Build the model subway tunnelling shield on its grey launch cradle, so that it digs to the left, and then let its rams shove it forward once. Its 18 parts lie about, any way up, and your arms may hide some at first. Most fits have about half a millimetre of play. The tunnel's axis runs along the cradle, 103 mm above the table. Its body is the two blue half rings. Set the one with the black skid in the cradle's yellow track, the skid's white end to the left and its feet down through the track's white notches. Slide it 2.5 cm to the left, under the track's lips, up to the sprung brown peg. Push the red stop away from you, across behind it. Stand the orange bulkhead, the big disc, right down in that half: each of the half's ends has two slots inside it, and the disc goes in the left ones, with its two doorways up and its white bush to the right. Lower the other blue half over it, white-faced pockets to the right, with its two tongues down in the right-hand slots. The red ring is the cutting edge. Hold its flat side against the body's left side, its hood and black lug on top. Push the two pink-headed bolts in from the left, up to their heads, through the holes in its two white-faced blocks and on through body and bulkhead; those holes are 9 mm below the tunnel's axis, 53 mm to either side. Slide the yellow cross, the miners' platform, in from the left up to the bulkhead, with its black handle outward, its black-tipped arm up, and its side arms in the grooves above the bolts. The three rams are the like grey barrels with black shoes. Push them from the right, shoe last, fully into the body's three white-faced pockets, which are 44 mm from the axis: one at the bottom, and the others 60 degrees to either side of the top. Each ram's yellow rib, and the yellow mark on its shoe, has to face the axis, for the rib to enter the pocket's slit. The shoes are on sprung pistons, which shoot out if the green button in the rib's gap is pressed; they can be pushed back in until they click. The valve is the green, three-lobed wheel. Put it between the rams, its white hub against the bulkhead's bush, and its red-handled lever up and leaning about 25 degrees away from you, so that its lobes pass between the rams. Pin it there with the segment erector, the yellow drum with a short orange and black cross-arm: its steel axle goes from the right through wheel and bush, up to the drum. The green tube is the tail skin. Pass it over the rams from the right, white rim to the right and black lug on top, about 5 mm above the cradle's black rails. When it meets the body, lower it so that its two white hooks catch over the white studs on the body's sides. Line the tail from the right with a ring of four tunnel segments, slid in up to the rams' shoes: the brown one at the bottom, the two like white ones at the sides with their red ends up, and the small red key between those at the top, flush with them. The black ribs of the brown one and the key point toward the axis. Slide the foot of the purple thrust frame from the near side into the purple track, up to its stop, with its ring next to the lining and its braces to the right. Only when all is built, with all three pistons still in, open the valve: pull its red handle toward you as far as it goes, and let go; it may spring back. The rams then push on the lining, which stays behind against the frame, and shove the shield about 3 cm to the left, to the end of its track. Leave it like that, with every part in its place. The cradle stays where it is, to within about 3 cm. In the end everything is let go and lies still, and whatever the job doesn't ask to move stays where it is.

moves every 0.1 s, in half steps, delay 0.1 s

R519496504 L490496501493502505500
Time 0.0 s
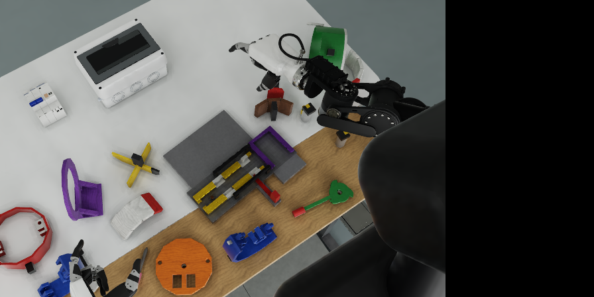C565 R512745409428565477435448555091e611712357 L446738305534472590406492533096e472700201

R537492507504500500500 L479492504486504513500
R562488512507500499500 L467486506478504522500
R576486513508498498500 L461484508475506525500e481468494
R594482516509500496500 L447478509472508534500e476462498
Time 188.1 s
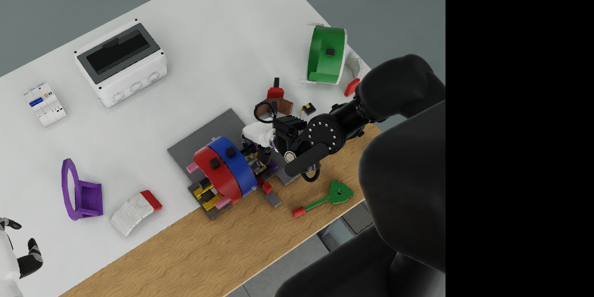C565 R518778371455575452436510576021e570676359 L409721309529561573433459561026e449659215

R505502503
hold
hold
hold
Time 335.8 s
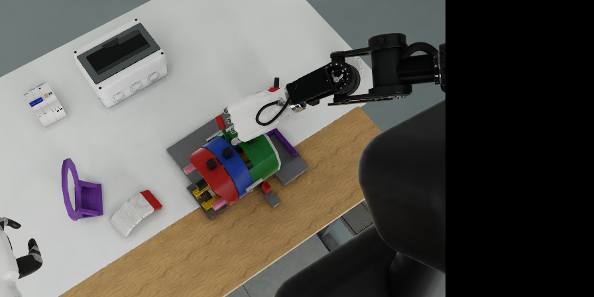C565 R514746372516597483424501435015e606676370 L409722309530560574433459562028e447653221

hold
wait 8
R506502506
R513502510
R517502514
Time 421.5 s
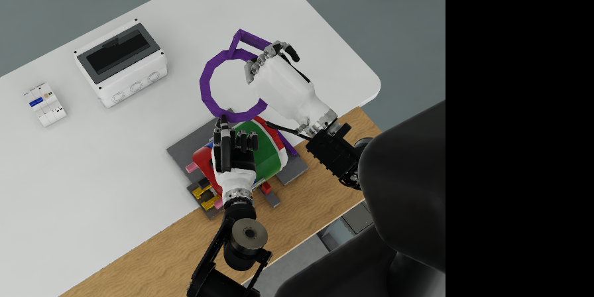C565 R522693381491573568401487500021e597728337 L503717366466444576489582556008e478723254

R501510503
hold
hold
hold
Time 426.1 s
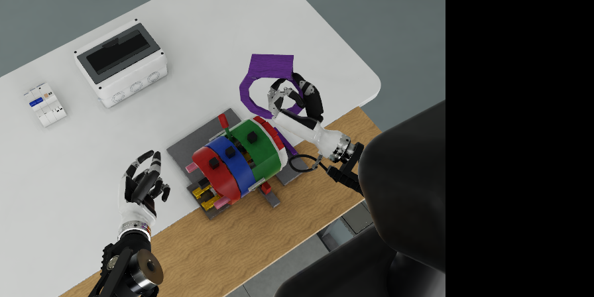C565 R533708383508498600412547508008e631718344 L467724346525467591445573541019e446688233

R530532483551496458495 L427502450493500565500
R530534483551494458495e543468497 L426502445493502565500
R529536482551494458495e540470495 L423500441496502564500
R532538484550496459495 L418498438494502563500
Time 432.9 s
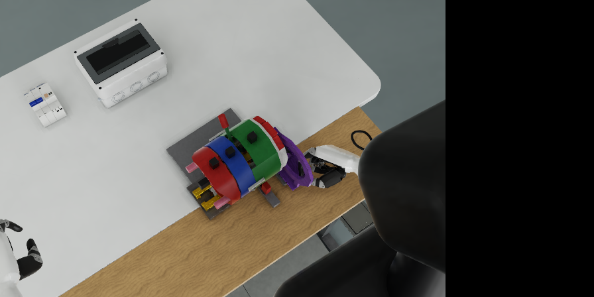C565 R547784361419524447442472576008e641716338 L409722308530561574432459561020e449658215

R499498506
R500498504
R500498504
R500498504
R500498504
R500498504
R500498504
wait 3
R496500507500500500508
R493500512
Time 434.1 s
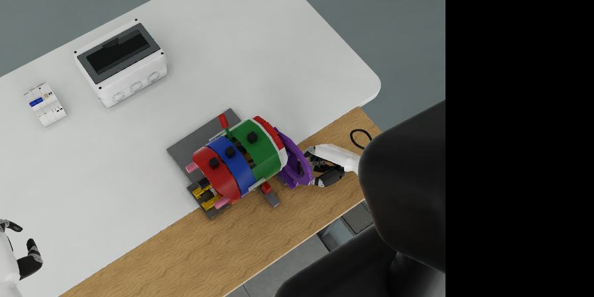C565 R547784362419524447442472576008e641716337 L409722308530561574432459561020e449658215

R490500517
R488500516
R489500515
R489500515
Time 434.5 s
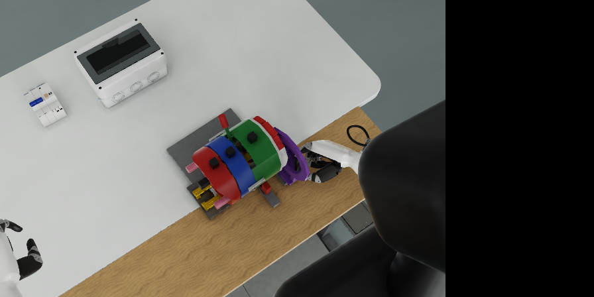C565 R545784364419524447442472576008e639717338 L409722308530561574432459561020e449658215

R494500510
R497500505
hold
hold
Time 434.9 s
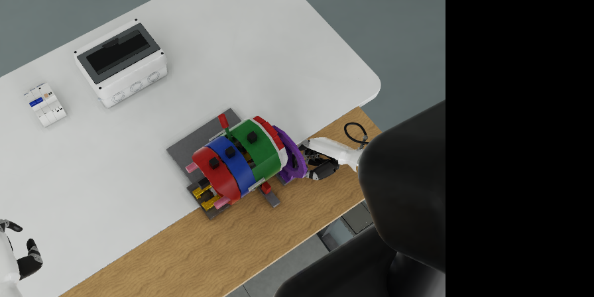C565 R544784366419524447442472576008e638717338 L409722308530561574432459561020e449658215

hold
R496500507
R493500512
R491500516
R490500517
R490500517
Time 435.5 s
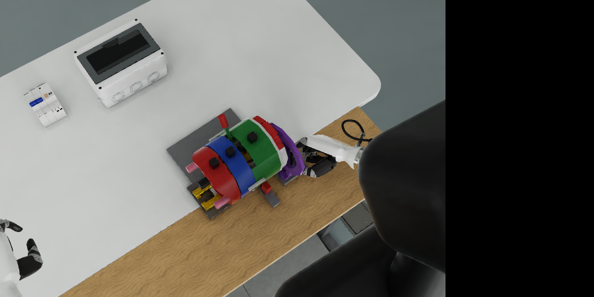C565 R543784368419523447442472576008e637718339 L409722308530561574432459561020e449658215

R490500517
R494500510
R497500505
hold
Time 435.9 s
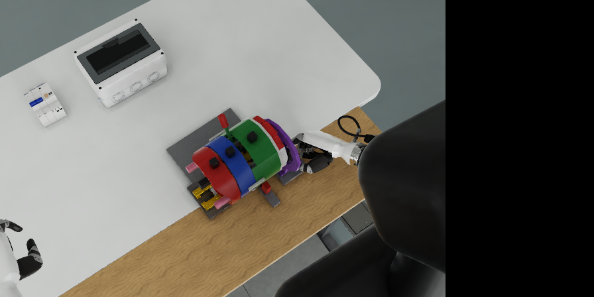C565 R541784370419524447442472576008e635718340 L409722308530561574432459561020e449658215

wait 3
R496500507
R492500514
R491500516
R491500516
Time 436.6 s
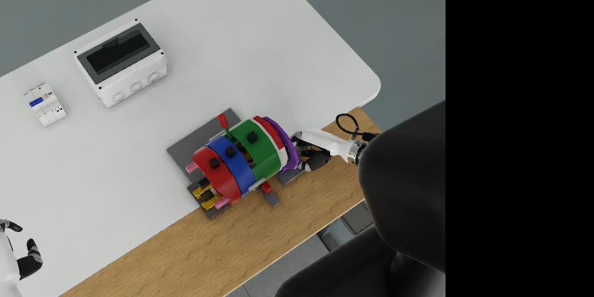C565 R540784371419524447442472576008e634719341 L409722308530561574432459561020e449658215

R491500516
R488500516
R494500510
R498500503
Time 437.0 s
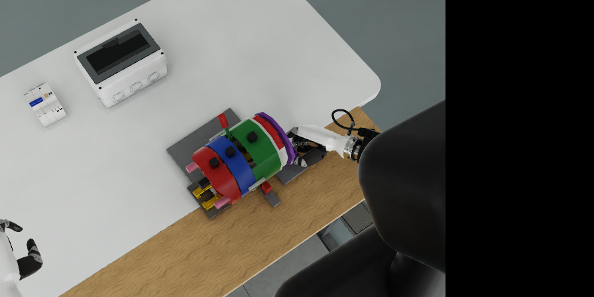C565 R538784374419524447442472576008e632719342 L409722308530561574432459561020e449658215

hold
hold
R497500505
R494500510
R495500509
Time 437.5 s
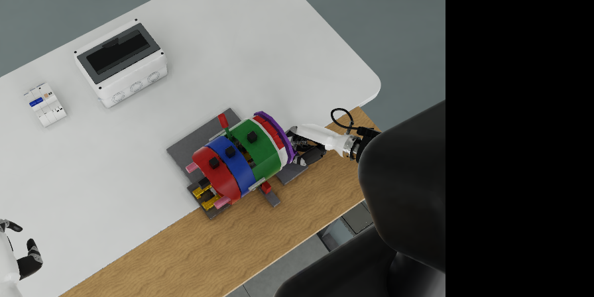C565 R538784375419524447442472576008e631719342 L409722308530561574432459561020e449658215

R497500505
hold
hold
hold
R499500502500500500520
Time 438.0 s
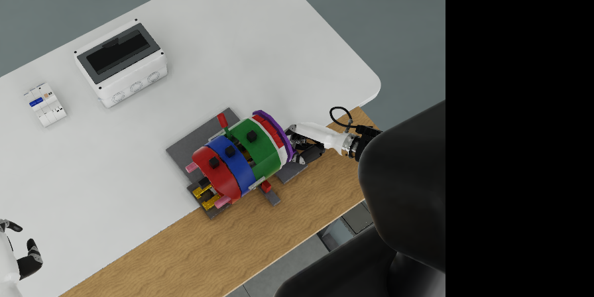C565 R537784376419524447442472576008e630719343 L409722308530561574432459561020e449658215

R499500502500500500520
R500500500500500500511
R498502492
R498502492
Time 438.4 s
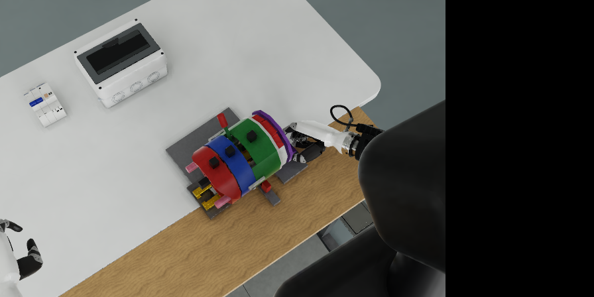C565 R537784377418524448443471577019e630719343 L409722308530561574432459561020e449658215

R498500492
R499500493
R500500496
hold
hold
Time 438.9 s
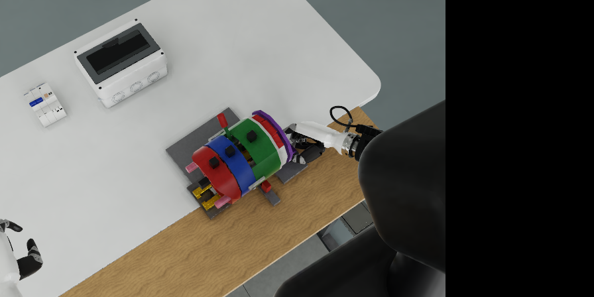C565 R537784376418524447442472577019e631719343 L409722308530561574432459561020e449658215

hold
R510486506 L509510509499500490484
R521472512 L516520520497500480484
R534454526 L527528534499500469494
R541444530503500499500 L535532540500498463505
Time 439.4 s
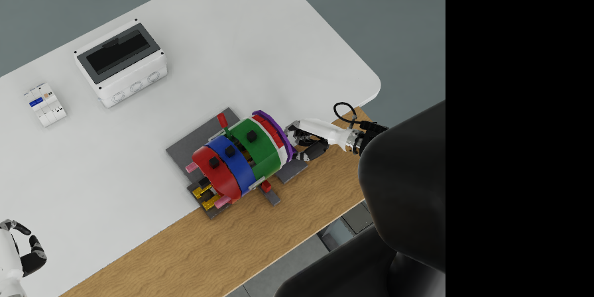C565 R540780377419523447442472576019e634716344 L411726310536559573429467562004e448660216

R552436543516500495500 L547540547499498456500
R560432552528502491500 L555544554499500449500
R567426565536504486500 L563550560500500443500
R568422570539502483500 L565552564499498440500
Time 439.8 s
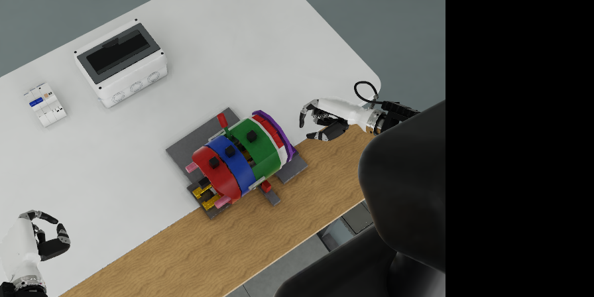C565 R550767386420534451441464572019e643706346 L421736319552545572421494561004e446669221

R572418572539502483500 L572558568497498436500
R572418572537504484500 L574558573497496436500
R571420570537506484500 L580560575496498438500
R570420567537506484500 L587560574493498439500
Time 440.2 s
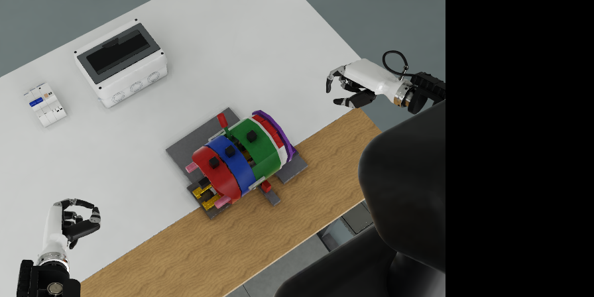C565 R564751400424554464437453562019e651691347 L436750330565521573425532557004e445682232

R564426561534504485500 L587558574491498438500
R559432558534504485500 L588556572491498438500
R551440549532504484500 L577550566496494442500
R546446544528504483500 L572548559497492443500
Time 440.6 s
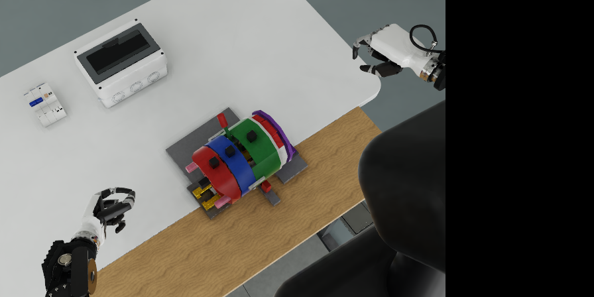C565 R576737412430569482434446552019e655679346 L453762343566496575444565552004e449696246

R539452538524504486500 L565546548499490449500
R536458534520504488500 L563544542500488454500
R520476518510502494500 L565538536501490462500
R507490508 L565536532499492469500
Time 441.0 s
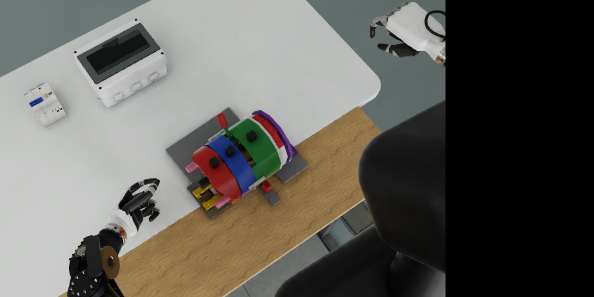C565 R583729419436577494430445545019e656672345 L466770352555475580466581548004e458707257

Re506512494 L556522531500494479500
Re506512494 L549512527500498488500
R501504498 L530504517
L509500508
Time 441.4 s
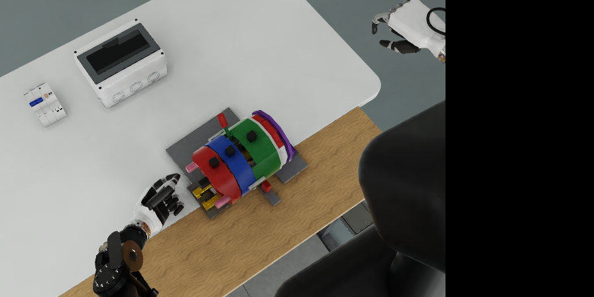C565 R584728419437577495430445545019e657672344 L476775357549469582475585547004e465712263

R499496502 L498498503
L498498503
L500498504
L500498504
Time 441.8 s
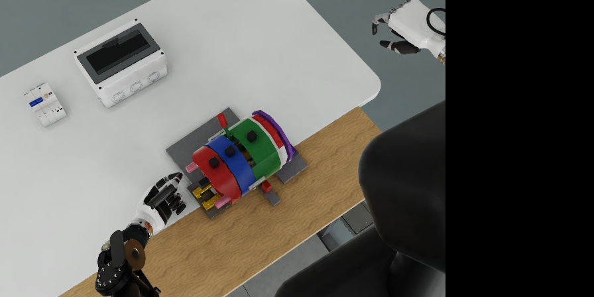C565 R584728419436577495430445545019e657672344 L477775357549469582475585547004e465712264

hold
hold
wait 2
L503500502
L508500507
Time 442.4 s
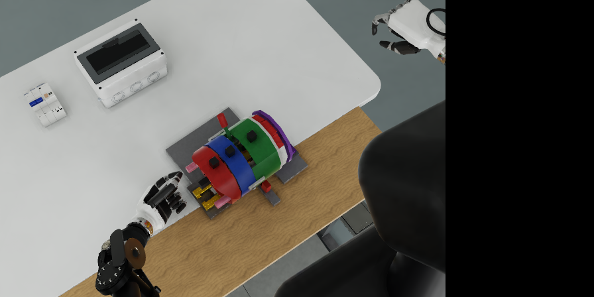C565 R584728419436577495430445545019e657672344 L477775358548469582475585547004e466712264

L514498508
L516498509
L512498507
L512500507
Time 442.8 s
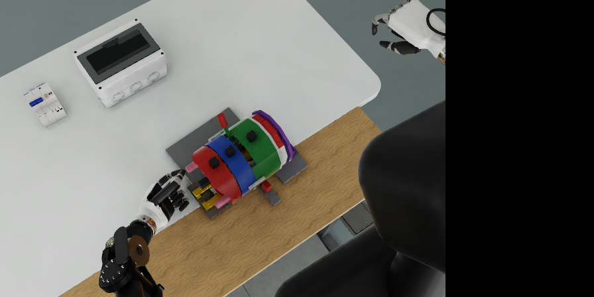C565 R584728419436577495430445545019e657672344 L479774359548469582475585547004e466713265

L511500509
L511498509
L507498504
L506498501
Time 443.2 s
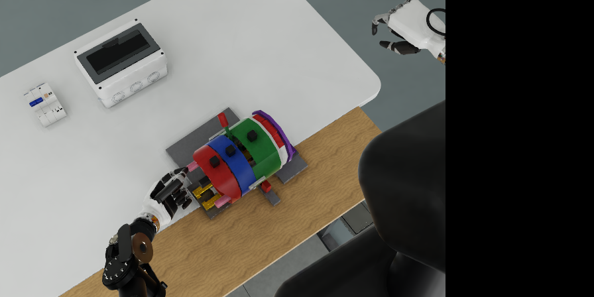C565 R584728419436577495430445545019e657672344 L480775360548469582474585546004e467713265

L504498500
L504500500
L504500500
L504498500
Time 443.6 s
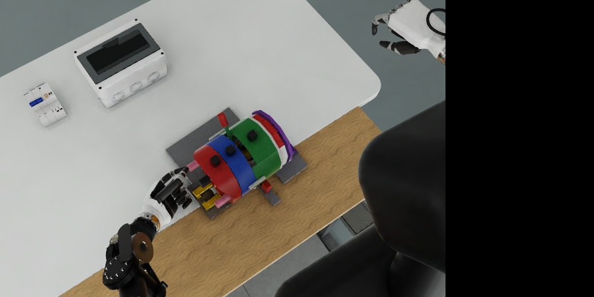C565 R584728419436577495430445545019e657672344 L480774360548469582474585547004e467713265

L504498500
L504500500
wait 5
L488500489
L475500479
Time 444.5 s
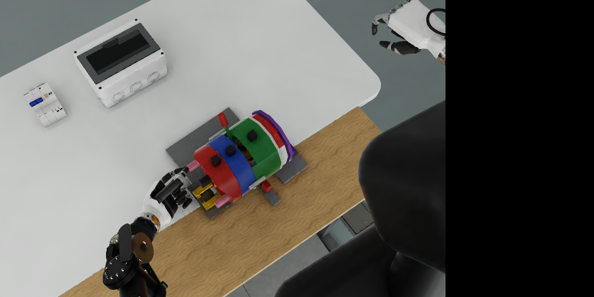C565 R584728419436577495430445545019e657672344 L480774360548469582475584547004e466713265

L462494461498502499500
L456490448497502501500
L489486434496504503500
L523486426497506501500
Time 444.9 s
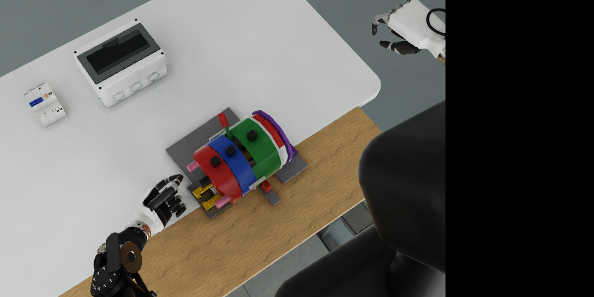C565 R584728419436577495430445545019e657672344 L478772353551468580477585548004e463711259

L539498423
L536512428
L532522438
L528530447
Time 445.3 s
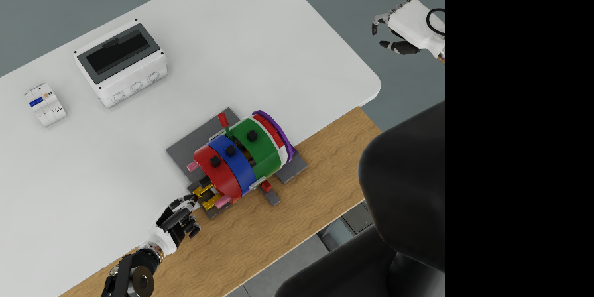C565 R584728419436577495430445545019e657672344 L488770341554468578479585549004e459711246

L524526474
L524518498
L512508507
L502504501
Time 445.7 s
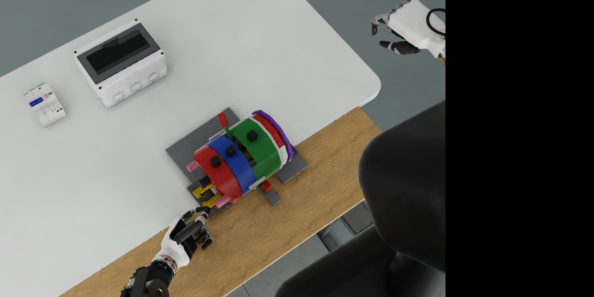C565 R584728419436577495430445545019e657672344 L494774337554469578479585548004e461712242

L492504498
L492504498
L489506499
L489506499
L492504498
L494502499
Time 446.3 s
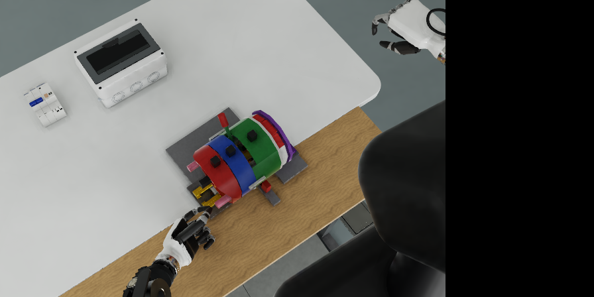C565 R584728419436577495430445545019e657672344 L494774337553469579479585548004e461713242

L496500500
hold
hold
hold
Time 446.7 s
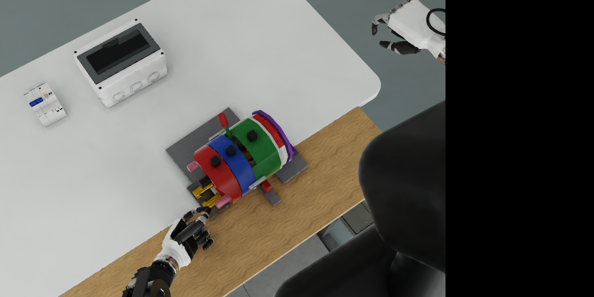C565 R584728419436577495430445545019e657672344 L493774337553469579478585548004e461713242

hold
L505500503
L509500505
L513500510
L516498512
L516498509
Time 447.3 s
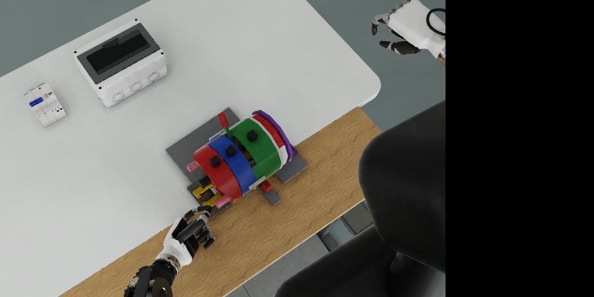C565 R584728419436577495430445545019e657672344 L494774338553469579478585548004e462713242

L515500506
L514500508
L514500508
L509500505
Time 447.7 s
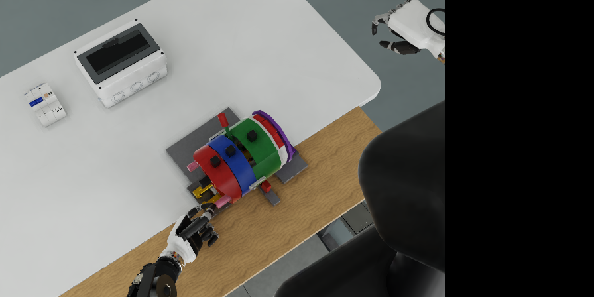C565 R584728419436577495430445545019e657672344 L496774339553469579478585548004e462714243

L508500502
L506500501
L506500501
L506500501
L506500501
L506500501
L506500501
L506500501
L506500501
L506500501
L506500501
L506500501
R481500494499494502534 L490500490
R461502487498488503534 L474500476
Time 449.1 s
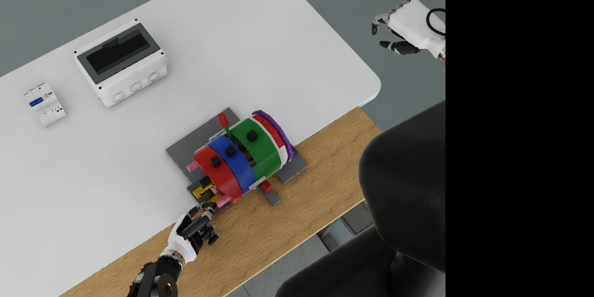C565 R583729419436577494429445545026e656673345 L496774339553469579478585548003e462713243

R436500480496480507520 L447496463501502507500
R421500477495476509506 L429490455501502514500
R402498470493472512500 L413468458503506531500
R389500465489470515500 L408452460503508548500
